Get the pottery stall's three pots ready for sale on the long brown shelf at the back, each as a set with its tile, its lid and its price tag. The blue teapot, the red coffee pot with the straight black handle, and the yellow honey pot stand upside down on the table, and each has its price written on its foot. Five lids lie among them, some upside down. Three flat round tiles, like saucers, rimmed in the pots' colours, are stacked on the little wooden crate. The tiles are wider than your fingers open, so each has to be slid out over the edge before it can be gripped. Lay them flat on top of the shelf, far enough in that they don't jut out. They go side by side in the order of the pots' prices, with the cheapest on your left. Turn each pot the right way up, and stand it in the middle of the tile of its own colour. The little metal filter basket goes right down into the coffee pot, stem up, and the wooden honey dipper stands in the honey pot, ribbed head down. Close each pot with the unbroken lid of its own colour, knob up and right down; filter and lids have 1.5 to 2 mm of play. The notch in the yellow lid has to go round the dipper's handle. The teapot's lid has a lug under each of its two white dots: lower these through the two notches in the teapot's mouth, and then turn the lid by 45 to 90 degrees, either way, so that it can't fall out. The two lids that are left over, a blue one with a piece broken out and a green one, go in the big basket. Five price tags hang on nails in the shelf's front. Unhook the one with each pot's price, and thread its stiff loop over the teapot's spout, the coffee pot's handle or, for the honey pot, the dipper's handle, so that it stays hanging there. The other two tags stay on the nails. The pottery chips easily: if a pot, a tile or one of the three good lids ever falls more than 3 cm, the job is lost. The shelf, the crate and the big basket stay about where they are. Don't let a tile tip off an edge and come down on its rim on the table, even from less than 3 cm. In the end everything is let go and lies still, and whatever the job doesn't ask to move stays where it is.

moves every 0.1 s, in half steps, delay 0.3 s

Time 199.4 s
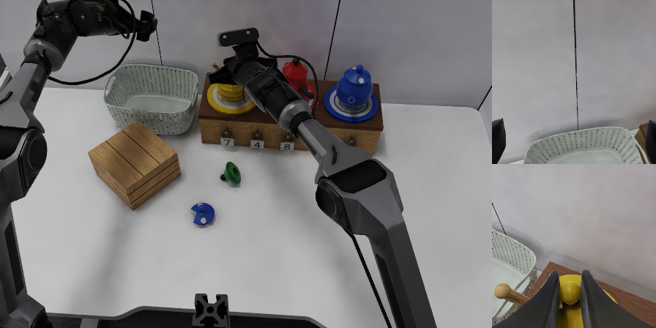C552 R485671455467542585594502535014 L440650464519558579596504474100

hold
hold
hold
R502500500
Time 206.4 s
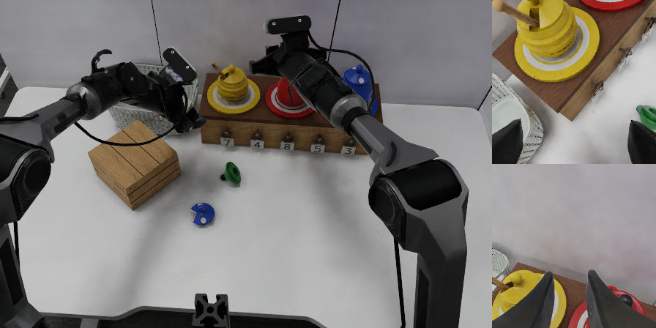C552 R507654444473537589596503528022 L472683426540578548557519420074

R506508497 L541584450493536513500
R504504500 L528564459493526509500
L515536472494514505500
L508518481496508502500
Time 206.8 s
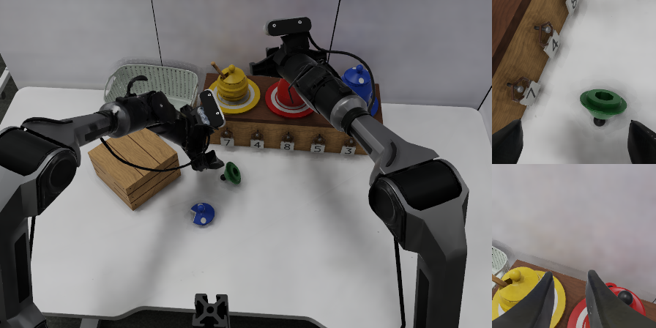C552 R507655444473538589596502528022 L482701415543585532530520407074

L505510485
L503510488
L503510488
L503510488
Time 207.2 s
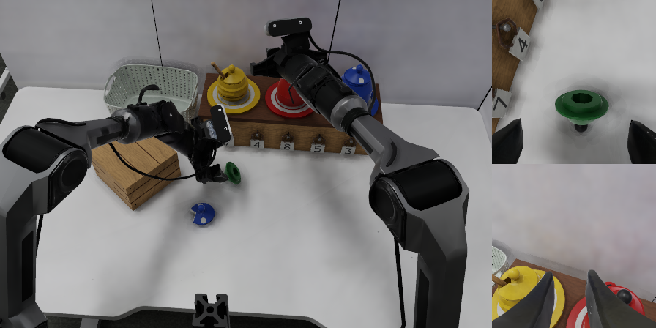C552 R508655444473538589596502528022 L484706412543586527522519404074

L501508490
L501506492
L499504494
hold
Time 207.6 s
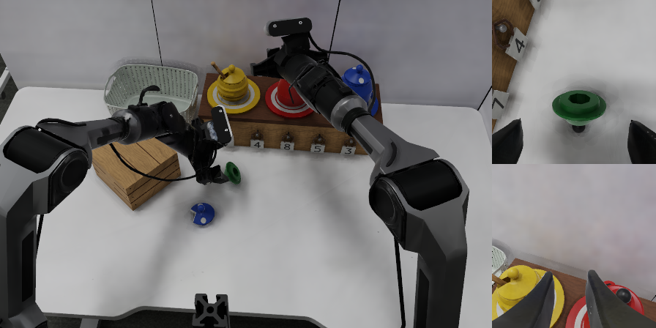C552 R508655444473538588596502528022 L484707411543586527522519404074

hold
hold
hold
L506510503
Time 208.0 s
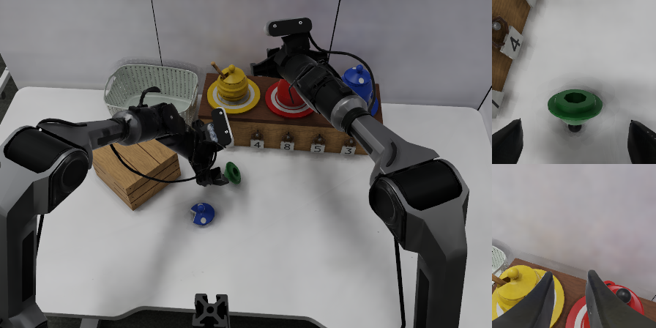C552 R508655444473538588596502528022 L484707411543586526522518404074

L513520507
L519530510
L524530516
L522524522506500497500
L516512523506500497500
L514508521508500497500
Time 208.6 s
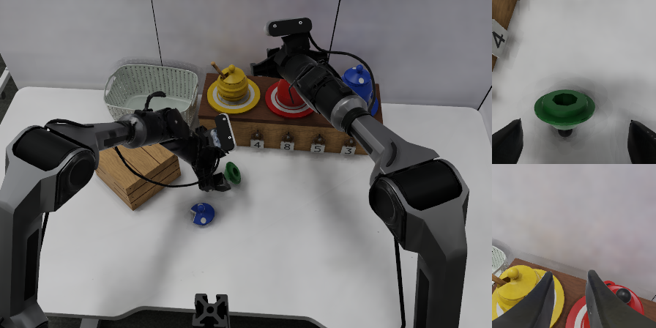C552 R508655444473538588596502528022 L486713409542588523520515403074

L514504521506500497500
L514504521506500497500
L514506519506498497500
L510502517506498499500
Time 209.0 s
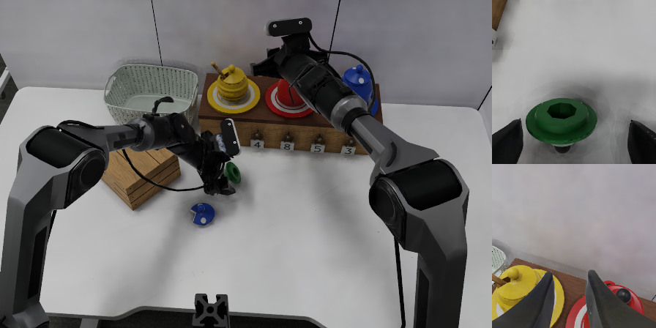C552 R508655444473538588596502528022 L488717410543587522519515403074

L510502517506498499500
L512502519506498499500
L508500517506498499500
L505496516506498499500
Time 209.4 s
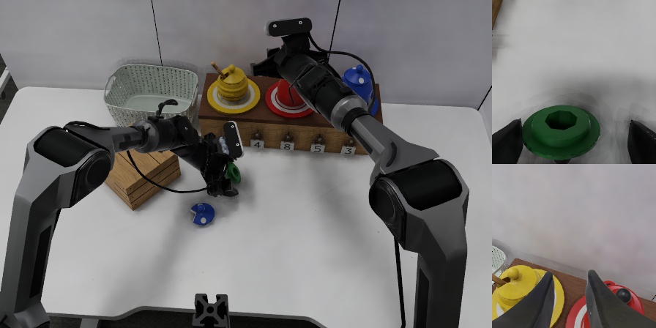C552 R508655444473538588596502528022 L489719411543587522519515403074

L504492516506498499500
L504492516506498497500
L502492516506498497500
L501492514506498499500
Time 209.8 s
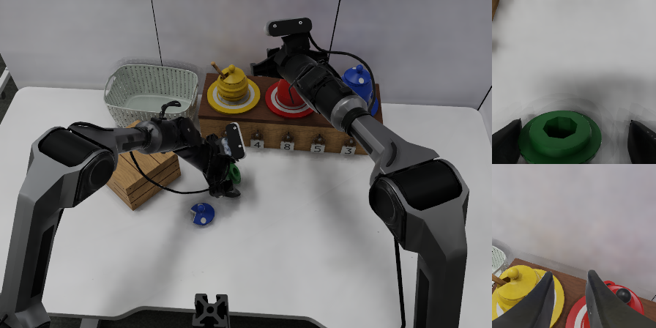C552 R508655444473538588596502528022 L490720411543587522519515403074

L501492512
L501494510
L498498504
L498500502
hold
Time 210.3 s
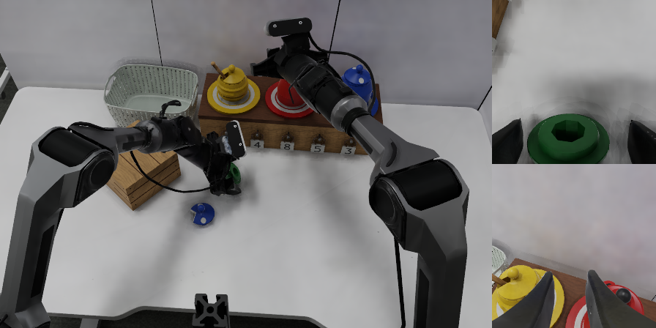C552 R508655444473538588596502528022 L491719413544587524520517403074

hold
hold
L500500500500500500460
L500500500500500500460
